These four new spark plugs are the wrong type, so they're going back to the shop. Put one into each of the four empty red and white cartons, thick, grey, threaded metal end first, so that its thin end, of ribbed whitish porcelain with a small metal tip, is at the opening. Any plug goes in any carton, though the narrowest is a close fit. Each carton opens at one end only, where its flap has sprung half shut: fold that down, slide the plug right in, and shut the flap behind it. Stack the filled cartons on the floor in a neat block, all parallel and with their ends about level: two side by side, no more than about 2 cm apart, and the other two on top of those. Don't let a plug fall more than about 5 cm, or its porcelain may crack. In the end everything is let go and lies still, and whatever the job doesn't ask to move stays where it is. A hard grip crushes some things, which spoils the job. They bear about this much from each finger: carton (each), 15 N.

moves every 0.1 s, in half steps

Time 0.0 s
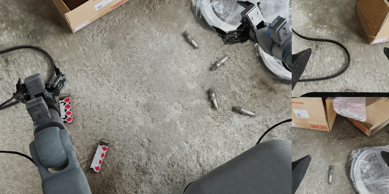C580 R541807365446558561575500566102e629745246 L411812330471557577593496537102e460766185

R496520498489500490460 L506518492485504495460
R491538496477500478460 L512536484471508491460
R480548499475498474460 L513544482468510489460
R473554500475498477460e489514583 L511560472465512494474e294412512
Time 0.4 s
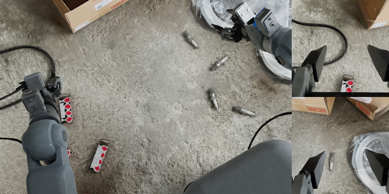C580 R539816364456574551575499566056e628746256 L414820326480572567594495534057e441760186

R484542501485500486463e499500562 L512548479474510499486e374438517
R487546498485498484475 L510548478476510499494
R486564493477498478490 L521558475470510492500
R494546499485496480500e523438633 L505544480478506496500e425448541
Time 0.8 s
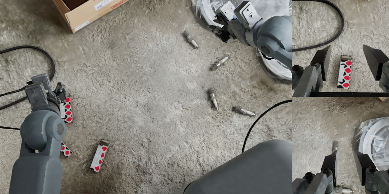C580 R535826364465585540575500566025e631739278 L417831321487584553596496529048e419748193

R496548500485496480500 L502542483479508499500
R486564491477498478500 L515558474469510494500
R494544504486498482500 L505542480477506498500e447450559
R497546507487498481500 L496540480478506500500
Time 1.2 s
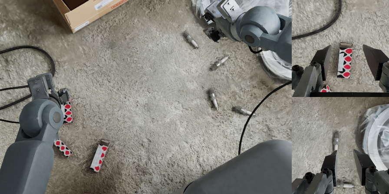C580 R533836362475593528574500567025e626731300 L420840317493592539597497525048e409739204

R491560496480500477500e433458616 L511554472470508497500
R496544509487498481500 L505542480479508499500e472460568
R498536513490496484500 L500532487482506500500
R499540502487498485500 L506536478480504499500
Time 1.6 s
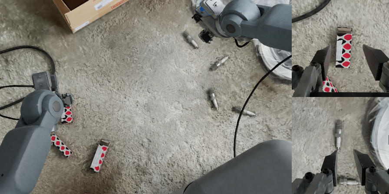C580 R530845361486598517574499568025e615725316 L423848312497597524598498521048e404732216

R493536505489498486500 L508534484482506500500
R499530506491500487500 L502528486485506499500e492468558
R503520508495500491500 L498518490489504499500e492472545
R503516508495500491500 L496512494490504502500
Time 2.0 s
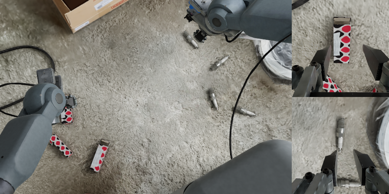C580 R529851361493599511574498568025e605722325 L424853309498599515598499518048e403727227

R502516501492500489500e450472540 L501512494489502499500
R497514505492498489500e442468543 L505514494487504498500e502470556
R500512509494498490500 L498512495487504500500e502466561
R503514508494500490500 L495512496488504501500
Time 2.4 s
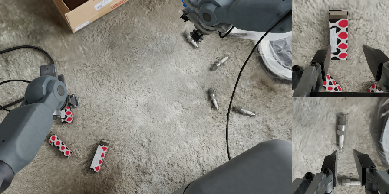C580 R529854361499600504573498568025e595718332 L426856308500600506599499516048e403722237

R500514504493500492500 L496512494488504501500
R501508507496498494500 L496510494493502501500
R505502507e475480515 L496502500
R503500504e487486509 L496500500e500486513
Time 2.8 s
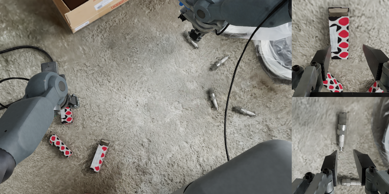C580 R529855361503600501573497568025e588715335 L426857307500600502599500515048e404720242

R503498504 Le500488513
hold
hold
hold
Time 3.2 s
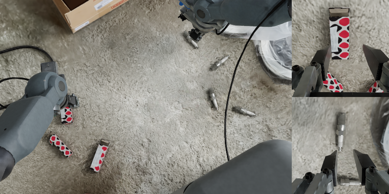C580 R529855361503600502573497569025e588715336 L426857307500600502599500515048e404718243

hold
hold
hold
hold
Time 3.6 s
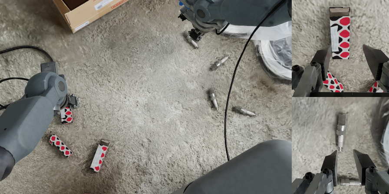C580 R529855361503600502573497569025e588715336 L425857307500600502599500515048e405718243

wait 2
R497520496500508500500 L495514497
R495538493500514500500 L488528497
R497548488500516500500 L484538492
R497544492500516500500e467516500 L486536493e516496532
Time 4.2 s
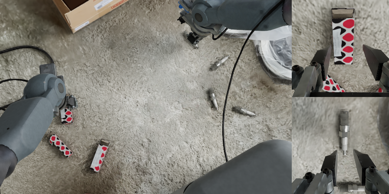C580 R528862359502600501579498561025e585719334 L424862307501600502599499516048e406720245

R502530496501510498500e466502506 L489524495e511484537
R505524504 L486516498
R504522506 L490514497
R502522501 L499516497
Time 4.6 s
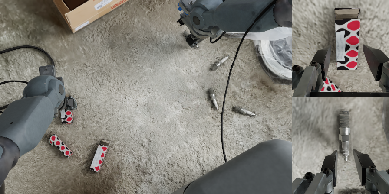C580 R528867359503600501580497559025e580720335 L423865307500600502599500515048e408719250

R503520499e474500503 L500514496e512492526
R502512501e474492508 L499514497e514488531
R502504505 L492514498
R502500505 L492516498
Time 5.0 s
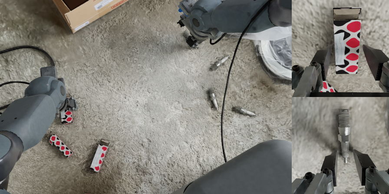C580 R528869359503600501580497559025e577719336 L423868307500600502599500515048e410718254

L497516496
Re486490506 L500510496e509496513
Re486490506 L499504497e505492513
L496498498
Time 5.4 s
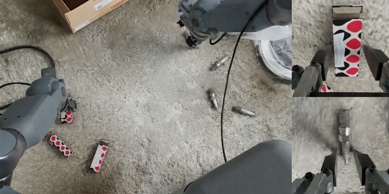C580 R528869359503600501580497560025e575719336 L423870306500600502599500515048e412718255

hold
hold
hold
hold
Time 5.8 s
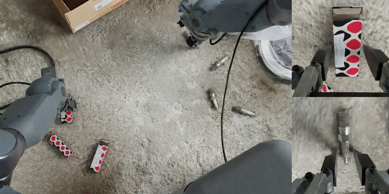C580 R528869359503600501580497559025e575719336 L423870306500600502599500515048e412718255

hold
hold
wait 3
R500500500500500500495 L500500500500502500495
R500500500500500500495 L499500502500502500495
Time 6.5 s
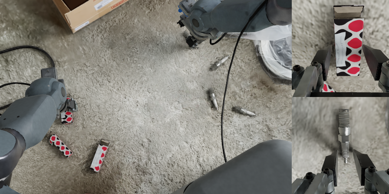C580 R528869359503600501580497559023e575718336 L423870306500600502599500515045e412718255

R500500500500500500492 L499500502500500500492
R500500500500500500492 L501500503500500500492
R500500500500500500492 L502500501500500500492
R500500500500500500493 L502500501500500500492
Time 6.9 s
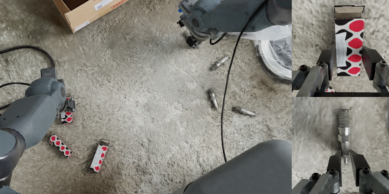C580 R528869359503600501580497559013e575718336 L423870306500600502599500515036e412718255

R500500500500500500494 L502500501500500500492
R500500500500500500495 L502500501500500500492
R500500500500500500495 L502500501500500500492
R500500500500500500495 L502500501500500500495
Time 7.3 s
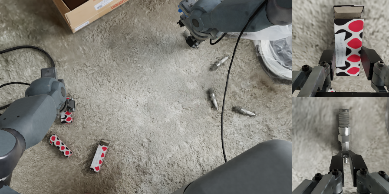C580 R528869359503600501580497559010e575718336 L423870306500600502599500515034e412718255

R500500500500500500495 L502500501500500500506
R486474491500500500506 L503490499
R475448483 L504480500
R467442480 L503478499
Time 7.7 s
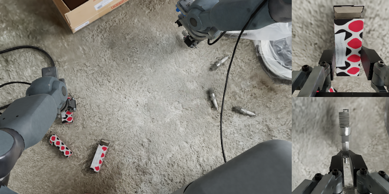C580 R525863358503600502581496559010e576714338 L424868306500600502599500515034e411716255

R480466486499454502500 L512468499500500496500e488464507
R493490492497408501500 L522458495500500491500e484454506
R505500494499392497500e439458517 L533466496503502490500
R507500499501392498500e433458514 L546484491502500487500
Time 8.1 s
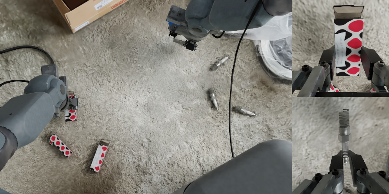C580 R523860355500600503530497595010e569708340 L429861306505600503599494515034e408710256

R510498503501392498500 L557496487500500487500
R511500501500392496500 L557498492501500489500e505492509
R508500502502392496500 L557500492503500490500e506492512
R505498503501392498500e461484499 L555500491501502489500
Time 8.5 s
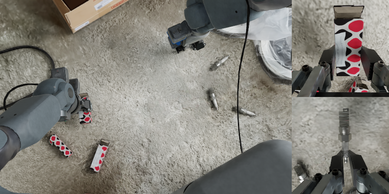C580 R525860355499600503452497588010e557701341 L441861305513599504598486515034e409709257

R508498502501392498500e472488498 L555500491501502489500
R504500500500394500500 L555500491501502489500
R480496486506428510500 L562500490502500487500
R461492475510462520500 L559500493502500487500
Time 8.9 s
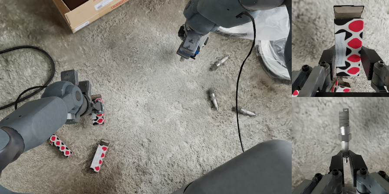C580 R522859355492600505410490543010e552699341 L452860303521598504597479514034e409710257

R449490453507476521500e522492506 L553500492501500489500e507504508
R446490450505480518500e524500505 L546502493502500492500e508502511
R440490454502486519500 L538502494501502494500
R439492451502484519500 L537500493499500493500
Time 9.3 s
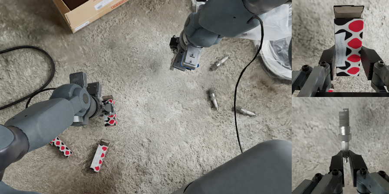C580 R512858348478597508407477529010e554698342 L461860303527596505595473514034e410711258

R443490453504482520500 L539500492500500491500
R443490453502482519500 L538500494502500492500
R442490454502482519500e512512499 L540502495502500492500
R439490455501482521500e516518499 L543500494502500492500
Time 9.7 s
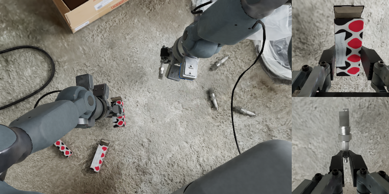C580 R500856340464593506408464516010e554699341 L468860302532595506594468514034e411713258

R444490455499486520500 L540500495502500492500
R444490455500484518500 L540500495500500491500
R438490454501482521500 L542500496500500491500
R439490455499484520500e506522496 L538500496501502494500
